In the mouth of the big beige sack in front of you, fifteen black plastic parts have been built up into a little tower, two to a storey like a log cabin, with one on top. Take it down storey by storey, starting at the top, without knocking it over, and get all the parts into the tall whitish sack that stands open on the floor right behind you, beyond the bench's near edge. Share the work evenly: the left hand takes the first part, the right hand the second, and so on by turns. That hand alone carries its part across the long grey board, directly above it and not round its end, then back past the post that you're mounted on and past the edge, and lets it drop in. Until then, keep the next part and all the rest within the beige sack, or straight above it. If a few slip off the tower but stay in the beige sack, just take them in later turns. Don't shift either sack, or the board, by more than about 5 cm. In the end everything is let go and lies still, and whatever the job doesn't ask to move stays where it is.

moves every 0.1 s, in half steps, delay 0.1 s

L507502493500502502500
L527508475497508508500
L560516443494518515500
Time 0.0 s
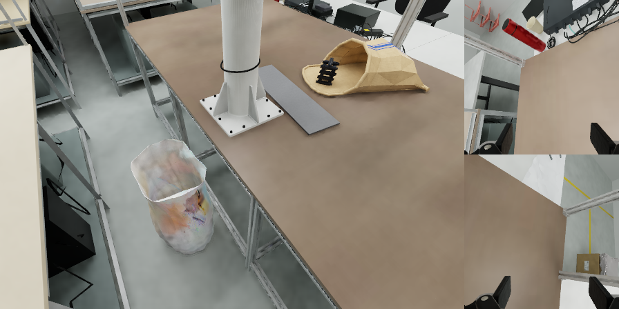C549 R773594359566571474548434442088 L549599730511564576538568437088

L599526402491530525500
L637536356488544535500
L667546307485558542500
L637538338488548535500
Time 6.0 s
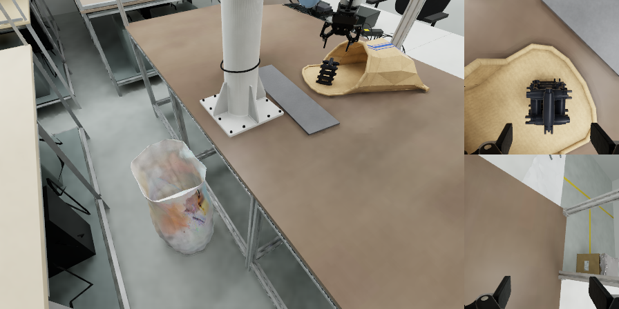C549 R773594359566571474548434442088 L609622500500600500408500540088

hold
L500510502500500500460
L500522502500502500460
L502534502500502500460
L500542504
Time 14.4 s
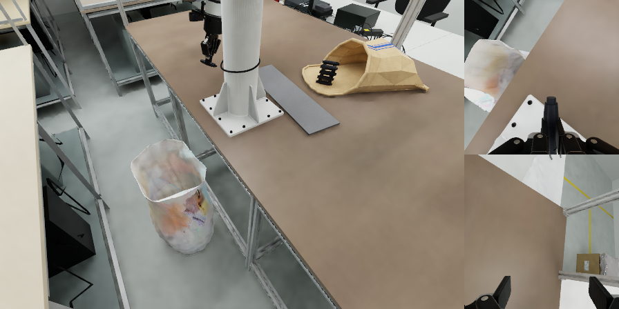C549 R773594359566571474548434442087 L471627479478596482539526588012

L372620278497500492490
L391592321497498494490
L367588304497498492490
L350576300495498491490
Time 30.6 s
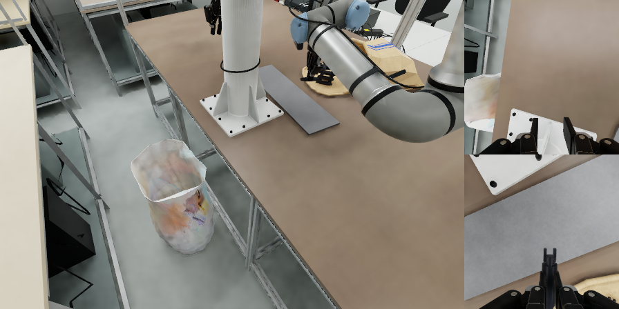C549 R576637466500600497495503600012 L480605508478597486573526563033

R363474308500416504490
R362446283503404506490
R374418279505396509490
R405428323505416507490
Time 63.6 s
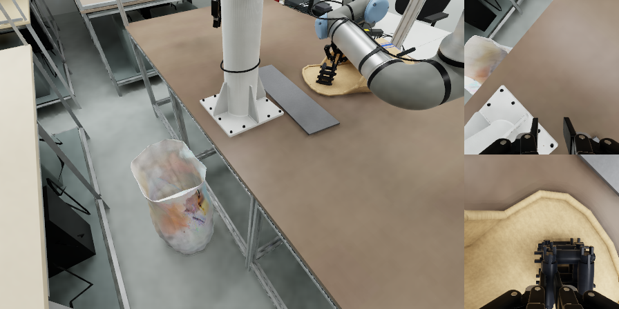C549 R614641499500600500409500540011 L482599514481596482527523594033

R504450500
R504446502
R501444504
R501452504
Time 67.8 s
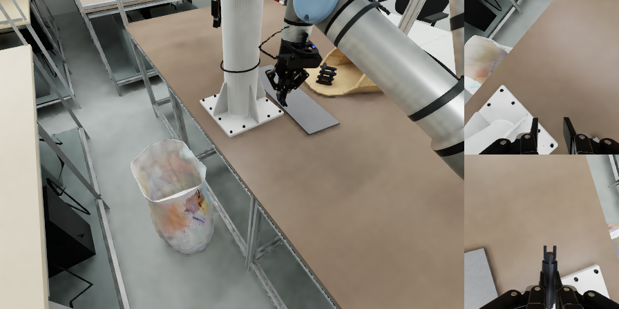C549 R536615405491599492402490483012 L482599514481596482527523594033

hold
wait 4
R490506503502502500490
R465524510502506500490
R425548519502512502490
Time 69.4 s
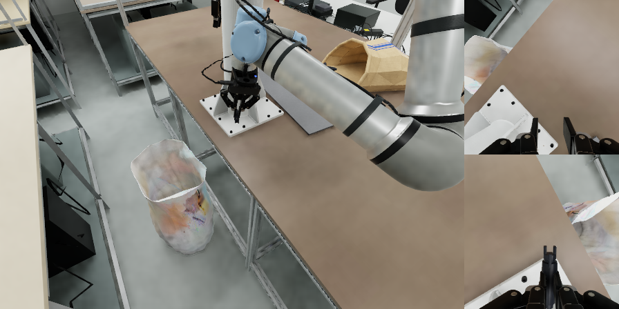C549 R497637411486599496401486501012 L482599514481596482527523594033

R239574508501534510490
R288556504501528510490
R266550499501530510490
R259540492500532512490
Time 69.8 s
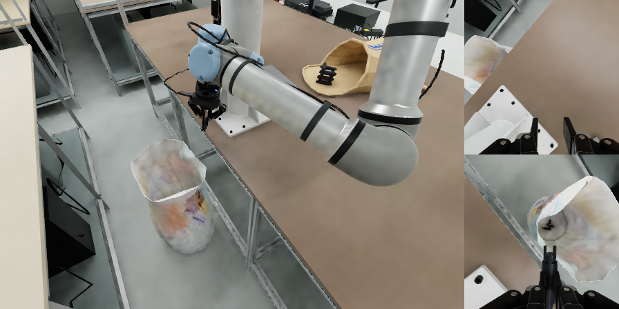C549 R469647412482598499403482513012 L482599514481596482527523594033

R250534487499534512490
R258524482499532512490
R289514482499528512490
R341506484499522510490
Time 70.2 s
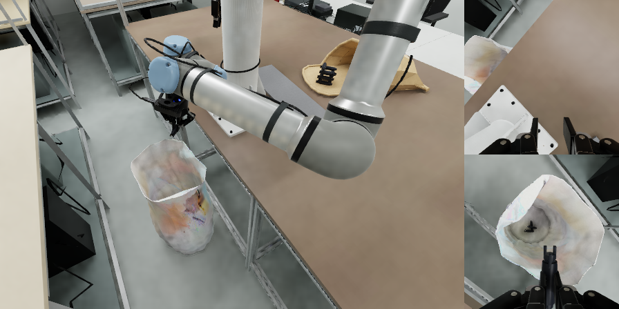C549 R441652411477597502406477526012 L482599514481596482527523594033

R395500489499514506490
R438498492500508504490
R466496496
R482496498
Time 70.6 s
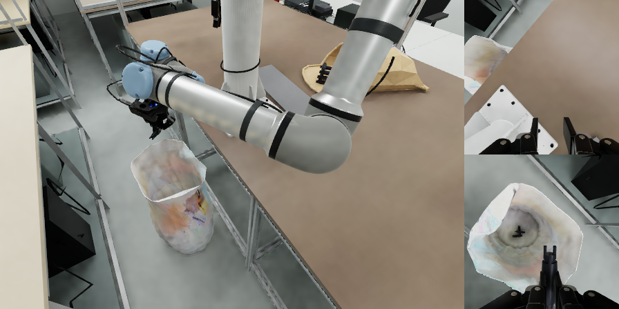C549 R426653409474597503409475533012 L482599514481596482527523594033

R490496501
R494496501
R496496501
R496496501
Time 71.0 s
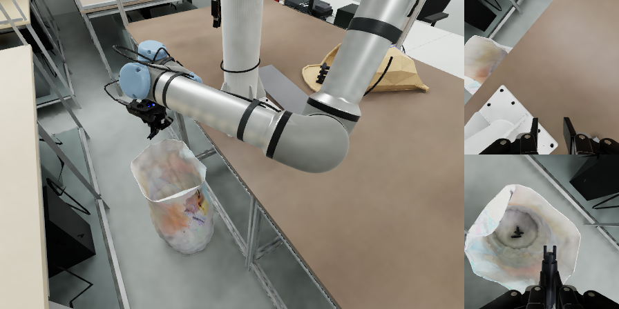C549 R425652409474597503409475533012 L482599514481596482527523594033

hold
hold
hold
hold
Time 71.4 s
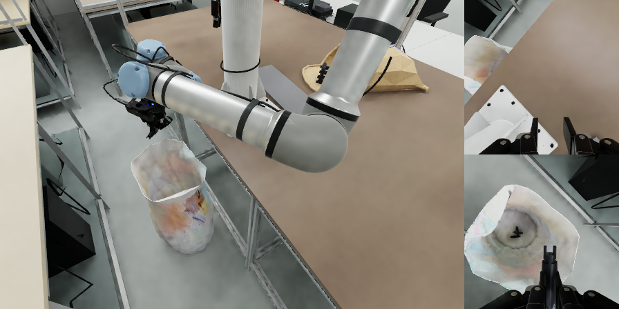C549 R424652409474596503409474533012 L482599514481596482527523594033

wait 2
R502502498500500500522
R502500498500500500521
R502500500500500500521
R502500500500500500522
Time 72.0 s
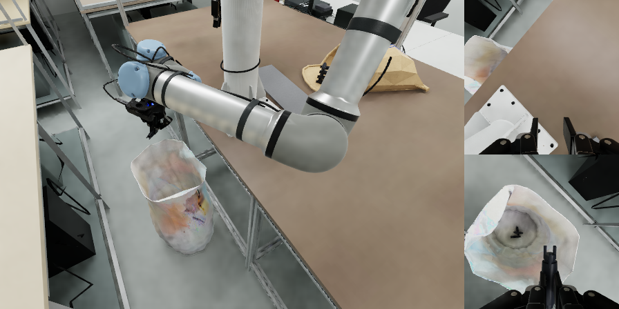C549 R424652409474596503409474533013 L482599514481596482527523594033

R502500500500500500519
hold
hold
hold
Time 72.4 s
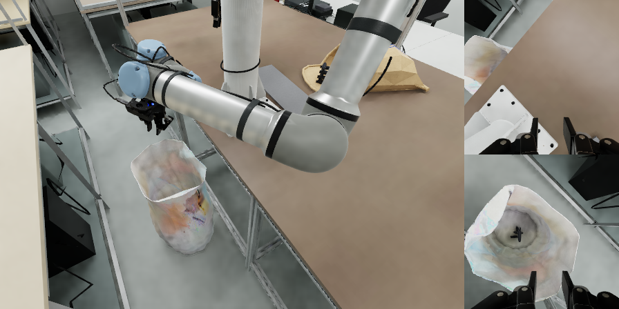C549 R425652409474596503409474533033 L482599514481596482527523594033

hold
hold
R508500501
R534500504498502498500
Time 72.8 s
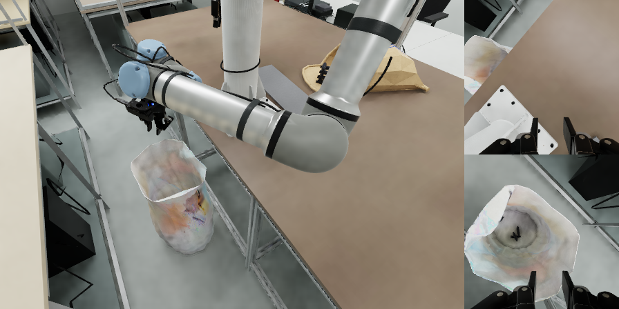C549 R425652409474596503409474533033 L482599514481596482527523594033

R574500507
R622498511499504494500
R672490513499506492500
R718480513497508492500
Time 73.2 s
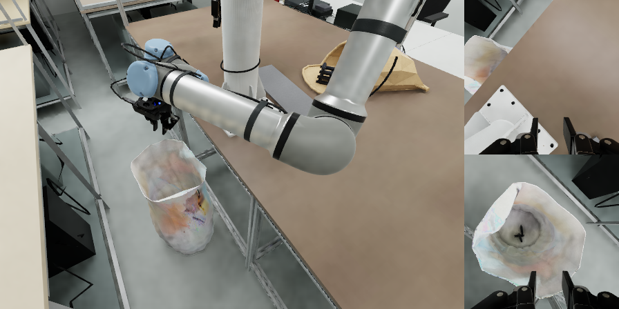C549 R432652410475597503409476534033 L482599514481596482527523594033

R758464512497510490500
R708468510497508492500
R729452506497510492500
R750434501497510490500
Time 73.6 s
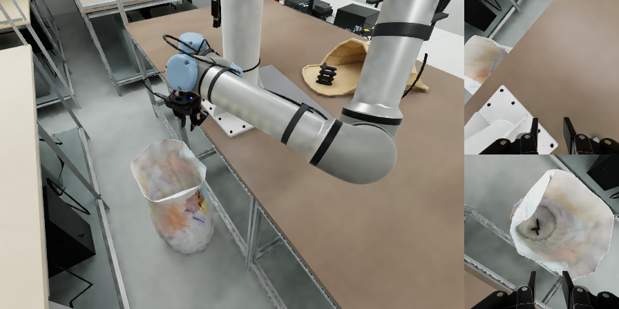C549 R459649412479598503410480537033 L482599514481596482527523594033

R702444499497508492500
R728424494497510492500
R745404488497510490500
R697418490497508492500
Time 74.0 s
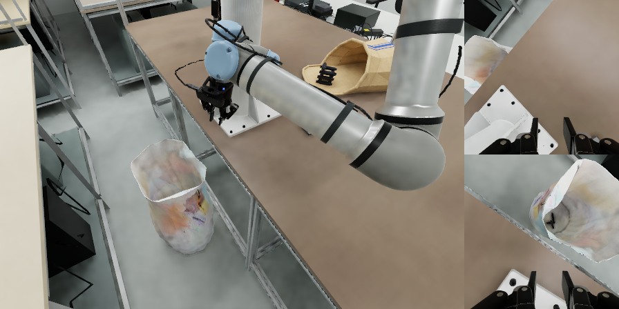C549 R486642412483598502410483541033 L482599514481596482527523594033

R714400484497510492500
R718386481497510492500
R727370474497510492500
R678394478499508494500
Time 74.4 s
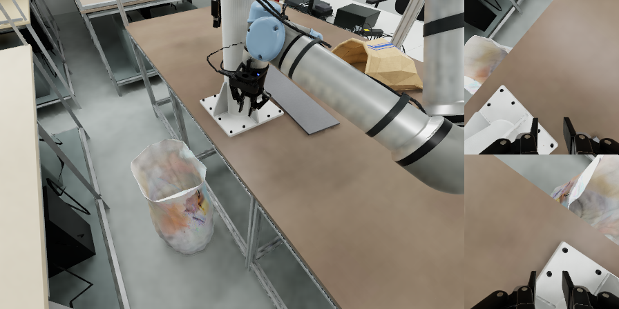C549 R512630410486599501411487544033 L482599514481596482527523594033

R668390477499508494500
R648396478499508494500
R630404478499506494500
R603422483499506496500
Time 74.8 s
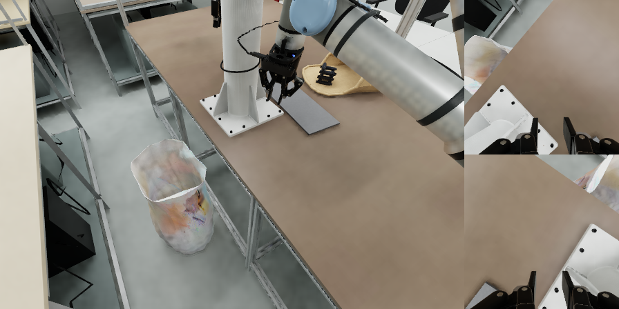C549 R534617407489599501413490548033 L482599514481596482527523594033

R568446486
R539468493
R521482497
R510492499
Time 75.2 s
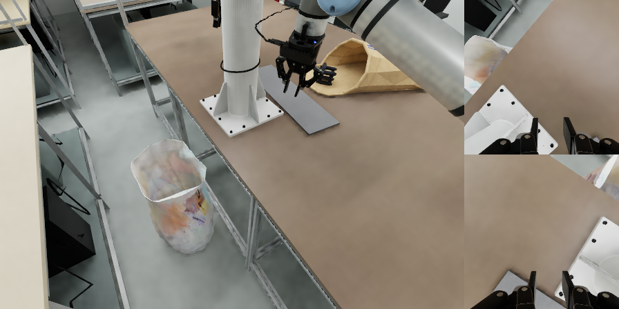C549 R543609405491600501413491549033 L482599514481596482527523594033

R504496499
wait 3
L504506497500498500500
L517522490504490500500
L537548478506478501500
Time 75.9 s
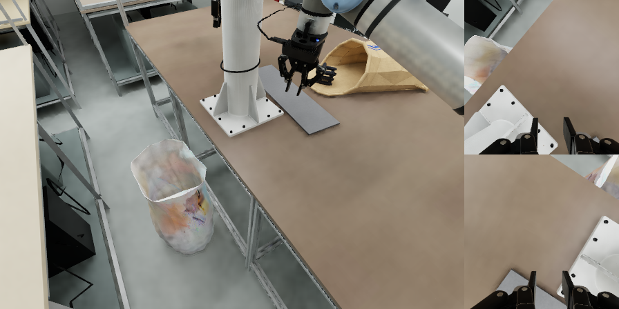C549 R544608405491600501414492550033 L482600514481596482527523594033

L565578464512464501500
L598606454516450500500
L636630442518436500500
L675644437522424499500
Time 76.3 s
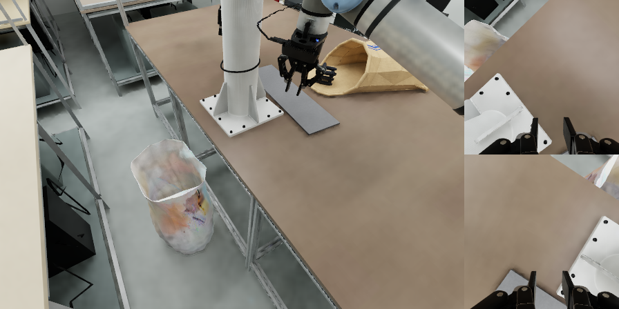C549 R544608405491600501414492550033 L488608510483597484514519597033

L718648434522414499500
L680612450518432498500
L709604454518426498500
L739592461518420498500
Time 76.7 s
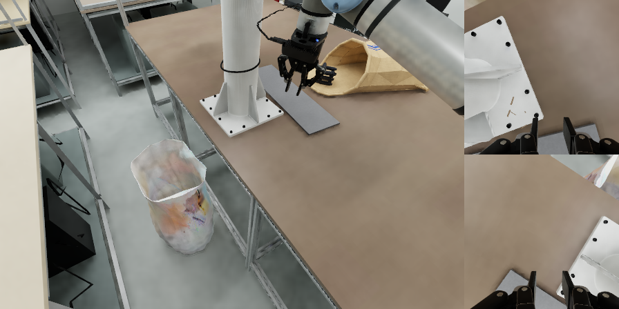C549 R544608405491600501414492550033 L510625503488599488483510598033

L697570470514436498500
L733560477515426496500
L762546484515420496500
L713530490513436496500
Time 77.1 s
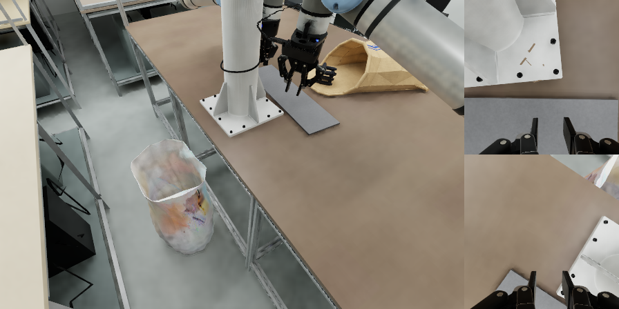C549 R544608405491600501414492550033 L536635499492599492455503589033

L740516500513430496500
L753498507513426496500
L702494509509442495500
L714480517509438495500
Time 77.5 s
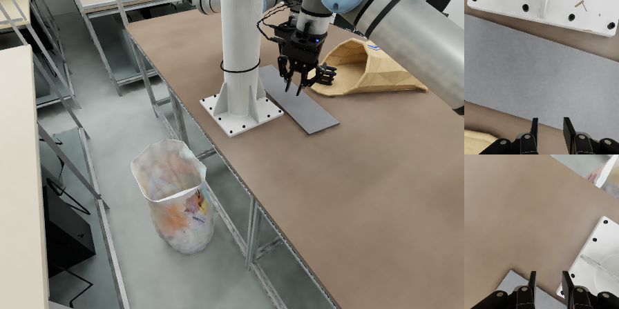C549 R544608405491600501414492550033 L564638499495600496431500572033

L709468522509440493500
L704458526507442493500
L684456525507448495500
L642460522505460495500
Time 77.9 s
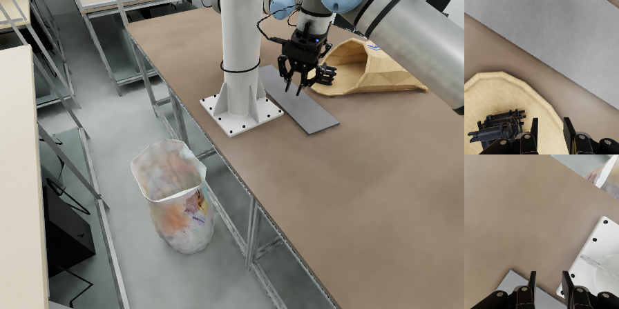C549 R544608405491600501414492550033 L589635501498600499415499553033

L595472514502472496500
L555482509502484498500
L530488504500492498500
L516494502
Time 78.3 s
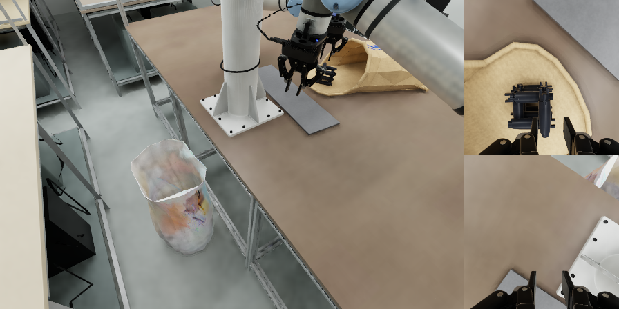C549 R544608405491600501414492550033 L602632503500600500409500541033

L508496499
L504496499
L502498498
hold
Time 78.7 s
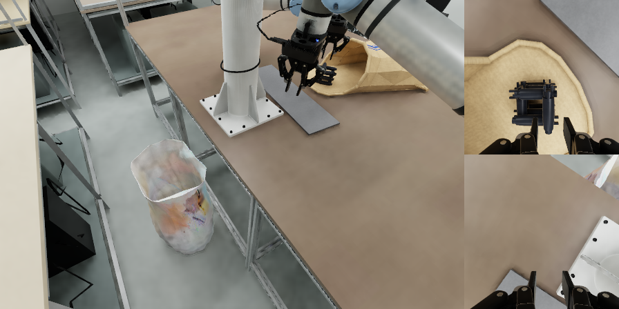C549 R544608405491600501414492550033 L604631503500600500408500540033

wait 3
L500512500
L498524500
L498536500
L496546500
L494540499
L494542499
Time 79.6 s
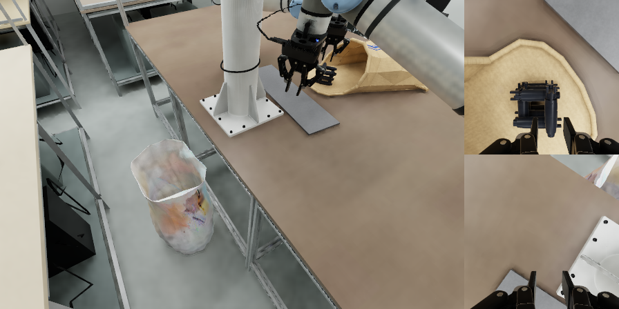C549 R544608405491600501414492550033 L604634503501600500408501540033

L496544501
L496544501
L496542501
L496534501
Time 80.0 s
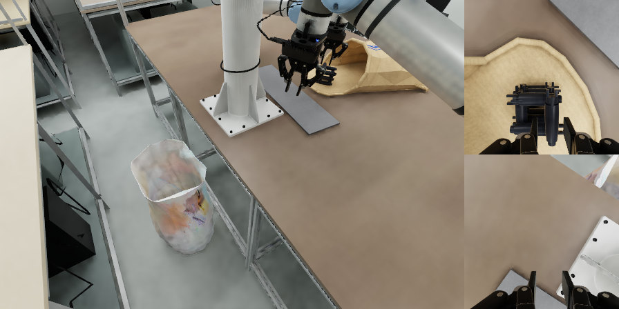C549 R544608405491600501414492550033 L604638503501600500408501540033

L496526501
L494520499500500502495
L494514499500500502495
L494510499500500502467
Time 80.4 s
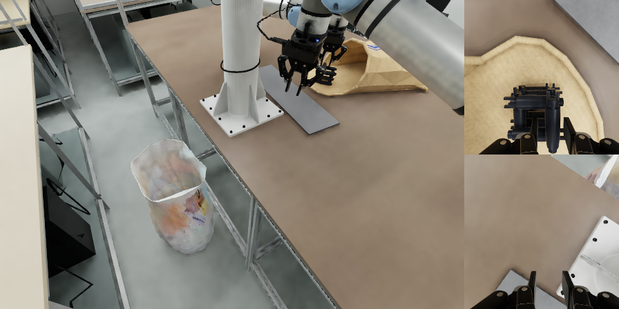C549 R544608405491600501414492550033 L604641503501600500408501540033

L494508499500500502467
L496506500502500502471
L496504501502500500472
L496496501502500500485
